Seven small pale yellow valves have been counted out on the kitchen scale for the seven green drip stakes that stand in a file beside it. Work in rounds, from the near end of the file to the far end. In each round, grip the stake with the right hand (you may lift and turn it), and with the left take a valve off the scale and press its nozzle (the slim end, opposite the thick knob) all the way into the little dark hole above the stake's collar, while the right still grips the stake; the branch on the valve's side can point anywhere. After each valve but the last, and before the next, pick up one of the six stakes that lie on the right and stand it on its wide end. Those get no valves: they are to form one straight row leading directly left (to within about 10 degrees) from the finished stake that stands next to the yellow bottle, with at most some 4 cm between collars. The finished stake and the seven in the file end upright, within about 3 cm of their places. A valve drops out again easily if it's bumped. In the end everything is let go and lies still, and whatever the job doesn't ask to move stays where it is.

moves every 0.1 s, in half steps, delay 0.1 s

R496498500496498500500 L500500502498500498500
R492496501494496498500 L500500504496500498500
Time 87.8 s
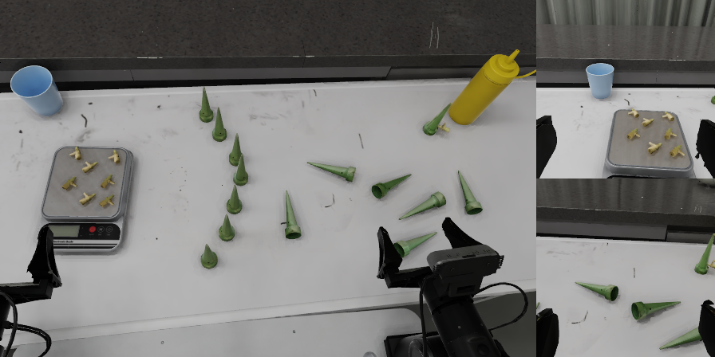C563 R568642303489527596599495513100 L422634295493515599600501506100

R478490504486488497494 L501500508488502495500
R465478508480480493494 L503498512482502493500
R447458510481470491489 L507490519477504490489
R437438515483466491492 L512474525477504488489
R428438519483464491489 L516460531477504486486
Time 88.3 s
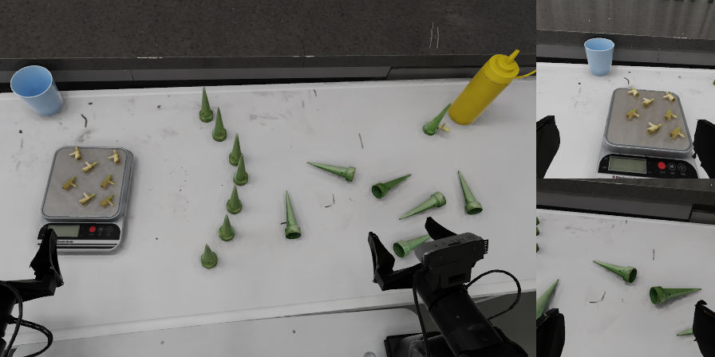C563 R562644303479541588596495526090 L422639296494529595600497507093

R424442519483462489492 L517458537477504486491
R418450520483462489489 L519464545475502486488
R414456520483462487492 L520470550473502486492
R410460520483464487489 L524474556473498486487
R408462519485464487492 L526476560475498488490
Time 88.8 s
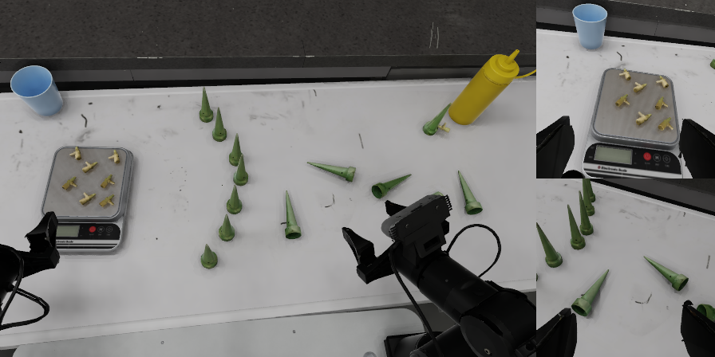C563 R546639304461558572586494552073 L425638302498550586599489508073

R435464517492476493500 L519476547484496495495
R433472513493476491493 L518480553486496499490
R423480508489472491493 L522488560482494499491
R433480507493476491500 L518486553486496499495
R429482507493476491492 L522490556486494501490
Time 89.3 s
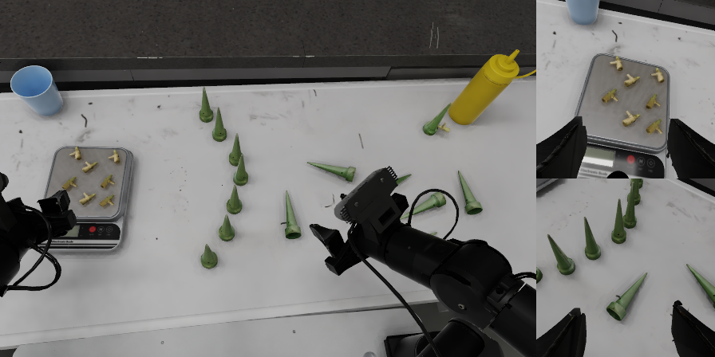C563 R532638305454569555573494568061 L428641311499565576598485514057

R422486502491474491493 L524500560484494503490
R426484503493476491500 L522496558488494503494
R422488498493474491492 L522502558488494505490
R418492494493474491492 L524506558487492507491
R422492492493474491500 L522506556489492509495
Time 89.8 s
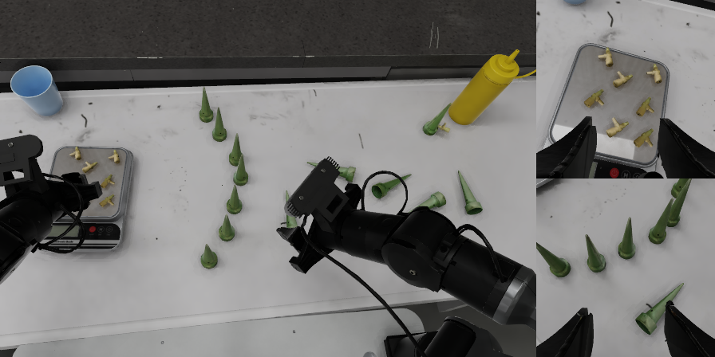C563 R518642305453579540561496579049 L433647320496576565597487520042

R423498486493474491493 L520510554491492509491
R421502478493474491493 L520512554491492511492
R424504476493474491500 L520510552493492512495
R428502477493476491493 L517506547495492512493
R435496479494478494494 L511498541499492512493
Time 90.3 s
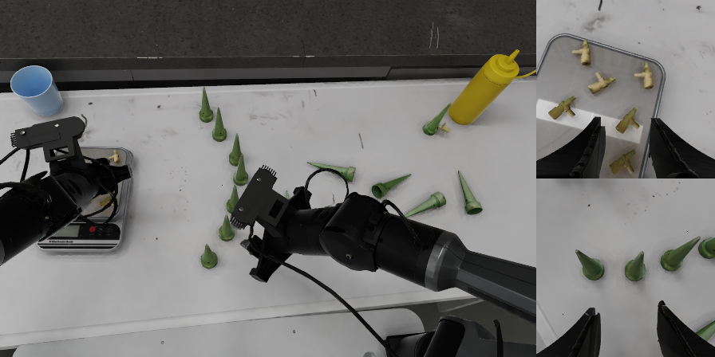C563 R504649300455586525546497589039 L440656329492582556596492525030

R443490482496482496500 L508492535501492512500
R453486485498486498500 L504486532503494512500
R461480487498488500500 L498480528503494512500
R469476490498490502500 L494474526505494510500
R473472492500490502500 L492470524505494510500
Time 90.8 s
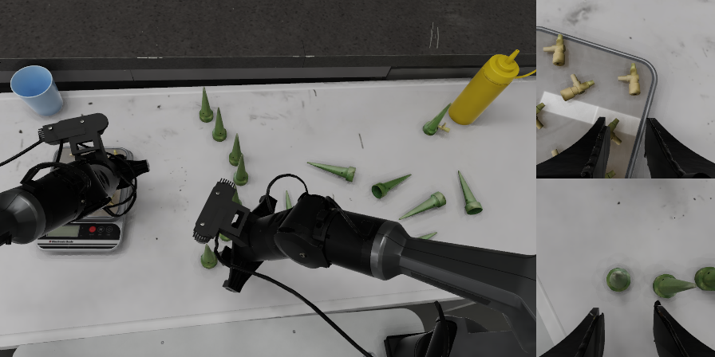C563 R495655297459589517537499593035 L443663334489585552596495528025

R475470492500492502500 L492468522507494511500
R476470492500492502500 L492468522507496511500
R476470492500492504500 L493466520507496511500
R476468494502492504500 L490466521507494513500
R480466495502494504500 L491462519507494511500
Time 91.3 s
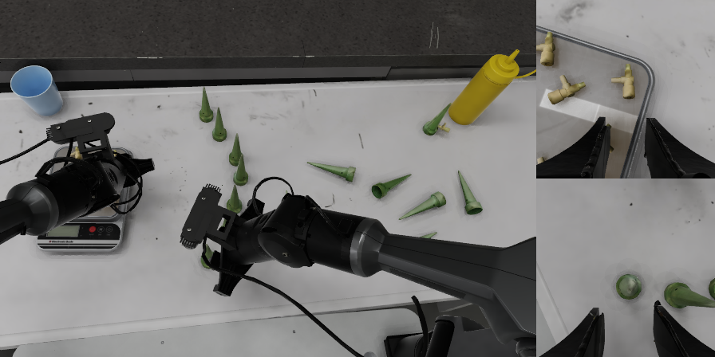C563 R491657295460591514533500594035 L445665335488585551596496529025

R484462497502496506500 L489460517507496511500
R488460499502496506500 L485458515507496511500
R490458501502498506500 L485456513507496511500
R490458501502496506500 L485456513507496511500
R492458501502498506500 L485456513507496511500
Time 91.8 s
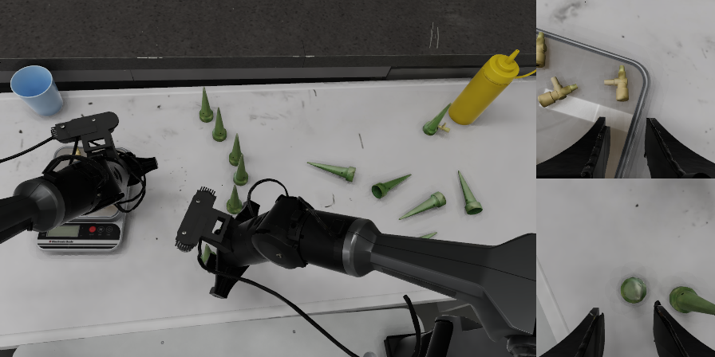C563 R490658295460591513532500595035 L446665336488585551596496529025

R494464500502498506500 L485462509507496509500
R498472500 L486472505505498508500
R500482502 L488482501504498506500
R500492502 L494492500
L498496500
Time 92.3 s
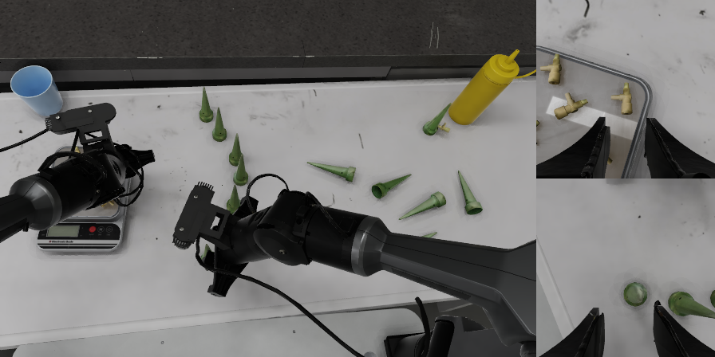C563 R489653295458590513531501595035 L444661338483583553595500530025

hold
hold
hold
hold
R500510506 L498504504
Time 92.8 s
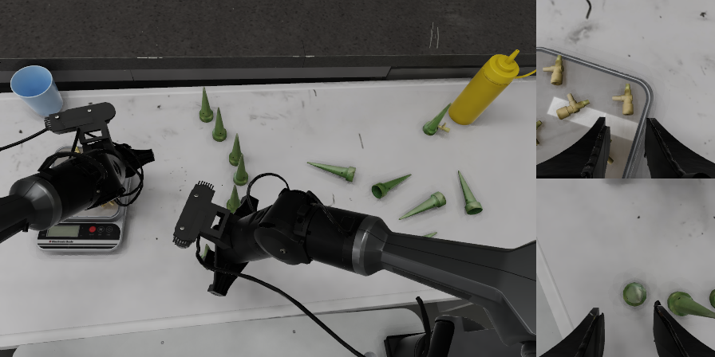C563 R489653295458590513531501595035 L444660338483583554595500530025

R497522512502500498500 L498508506500498498500
R495540516 L495518514500496498500
R493556514 L493526520
R495552510 L495526518498496500500
R498550504 L495526516
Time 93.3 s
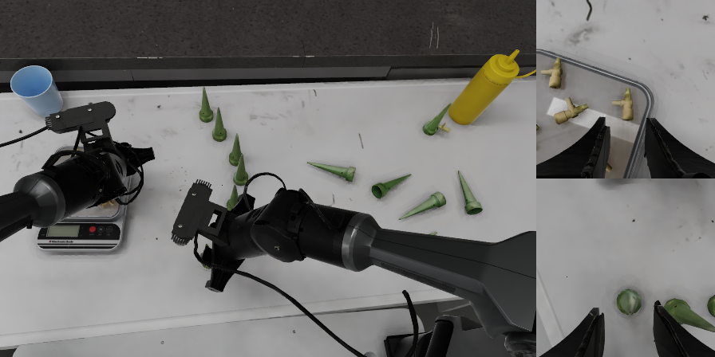C563 R488657297457589514531500595035 L443662339482582554595500532025

R500544502 L495526512
R500544502 L495526512
R502540500 L495522510
R502534500 L495518508
R504530498 L496516506
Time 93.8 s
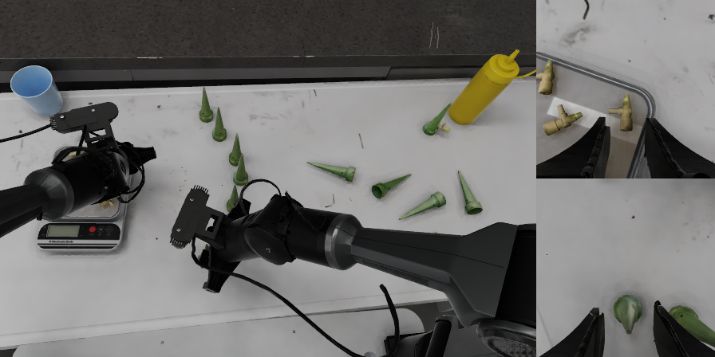C563 R487662298457589514531500595035 L443665341482582554595500532025

R504532498 L494516506
R504532498 L494516506
R504534498 L494516506
R504528498 L496514504
R506522496 L496510502
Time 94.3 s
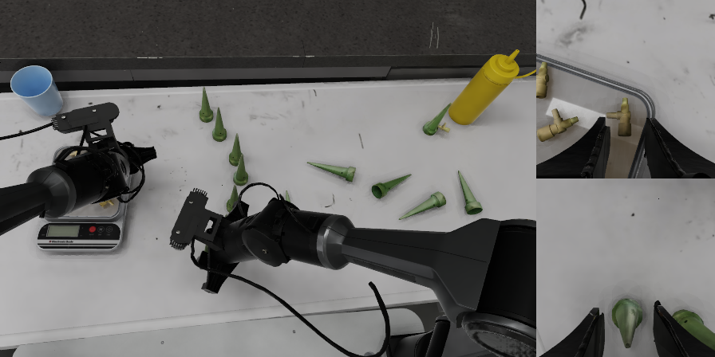C563 R486666298457589514531500595035 L443666342482582554595500532025

R506516496 L496508502
R506514496 L496508502
R506514496 L496508502
R506514496 L496508500
R506512496 L498506500
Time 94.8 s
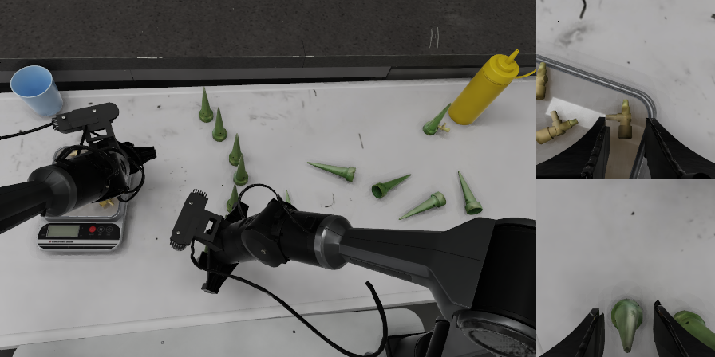C563 R486667298457589514531500595035 L443667343482583553595500532025

R504508496
R502504498
hold
hold
hold
R500500498498500500465 L500500498500498500475
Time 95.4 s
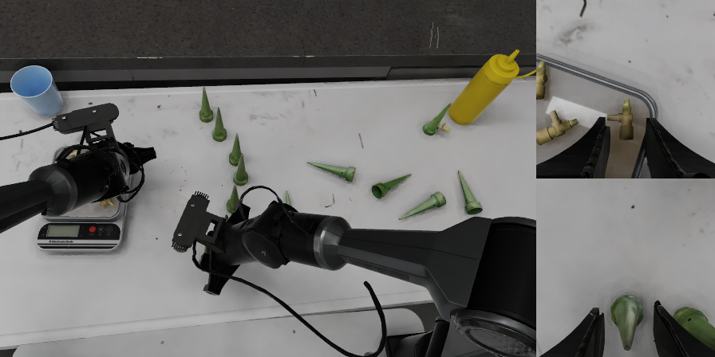C563 R487668298458590514531500595035 L443668343482583553595500532025

R500500498498500500465 L498500498500498500475
R500500500500500500479 L498500498500500500488
R500500500500500500488 L498500500500500500493
R500502500500500500488 L500500500500500500493
R500500500500500500488 L500500500500500500493
L500494500
L500488498
R500498500 L501474492498504502493
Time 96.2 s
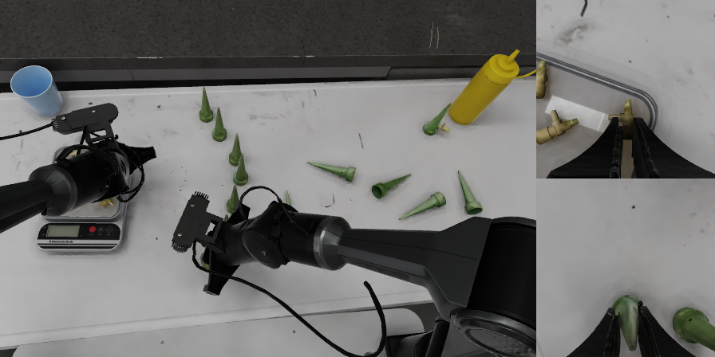C563 R487668298458590514531500595013 L443668343482583553594499533007

R500494500 L501458484496506502493
R500490500 L503454462490512503493
R500486500 L504458442486520505493
R500480500 L508468422480528505493
R498476500 L509480408476532502493
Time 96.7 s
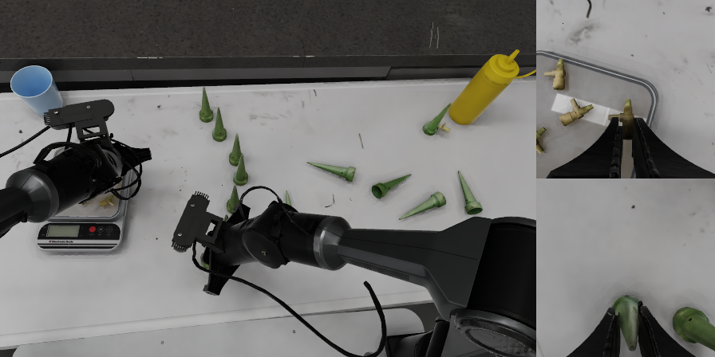C563 R487668298458590514531500595013 L442661337484585550596503526007

R498476502 L511492431482526501493
R492470505502498504490 L517496435482528497493
R489464509501496508490 L519496431482530495493
R487460513503494510490 L525498428479536490493
R487458515503494510490 L527502430477538486493
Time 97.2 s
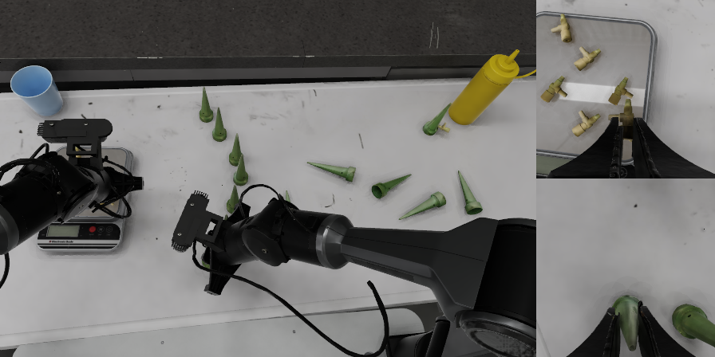C563 R487666297458590512529500596013 L443657323492591540600506507007

R485460517503494512490 L531504436479538482493
R485460517503492512490 L532506440481538481493
R483460517503492514490 L534506442484536477493
R483458517503492514490 L536506444484534473493
R483460517503492514490 L538504445486532469493
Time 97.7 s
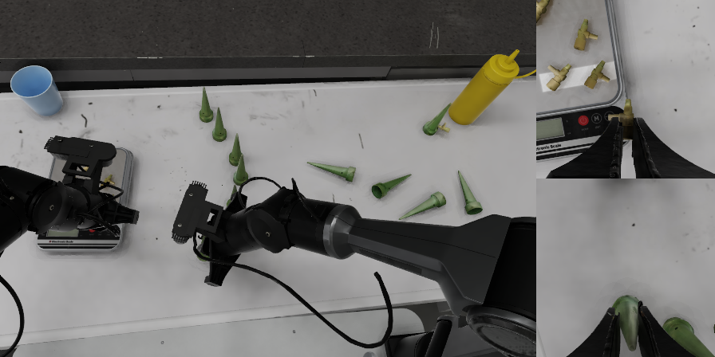C563 R485662300453587511524501597013 L447656310510596527598495480007

R483460517503492514490 L540504445491530465493
R483462515503494514490 L540502445495528462493
R485464511503494512490 L540502447497526460493
R487466509503496512490 L546504453497522456493
R487468509503496510490 L549504459497520454493
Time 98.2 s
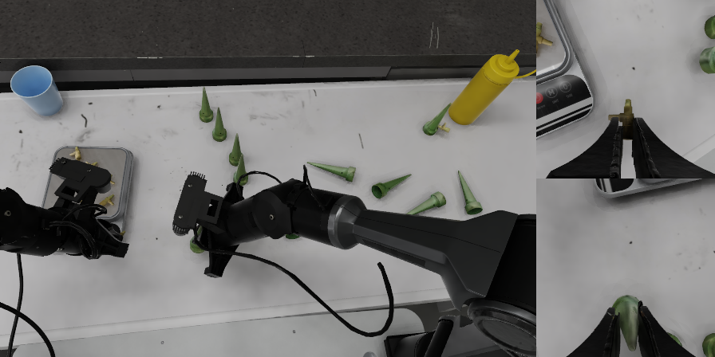C563 R483659302447584510519501598013 L452656299534592517588475460007

R489470507501498508490 L554506468498516450493
R492472505501500508490 L560508476496514448493
R492476503500500506490 L563508483496512446493
R494476504500500506490 L565510487494510445493
R494476504 L562506497493510453493
